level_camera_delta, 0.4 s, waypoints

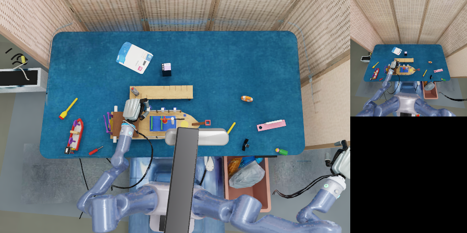R 613 1063 47, -21 81 54, 59 -34 73, 37, tips -34 81 132, -33 139 133, -28 83 92, -42 84 79, -72 98 93. L -134 1289 256, 74 67 9, 1 -15 99, 12, tips 15 86 121, 13 122 122, 15 85 84, 29 85 71, 58 99 87. Camera 1422, 0 99 17, 100 0 0

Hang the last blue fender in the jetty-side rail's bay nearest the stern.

R500500500500500500506t500501500i500500500l500500500 L501502500498500499488t500499500
